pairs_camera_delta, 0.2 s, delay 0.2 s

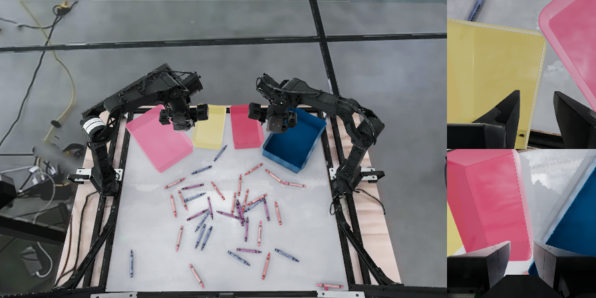R 168 -100 1054, -23 39 89, 97 20 17, 27. L -134 -99 1052, 20 45 87, -98 9 18, 27. Camera 1036, 0 -42 -91

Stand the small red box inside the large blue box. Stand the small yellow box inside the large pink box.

R: position x=-8 y=-28 z=+40 rotation rx=+0.5 ry=+3.1 rz=-14.8 grip=-1 | L: position x=+12 y=-32 z=+41 rotation rx=+3.3 ry=-3.5 rz=+9.7 grip=-1
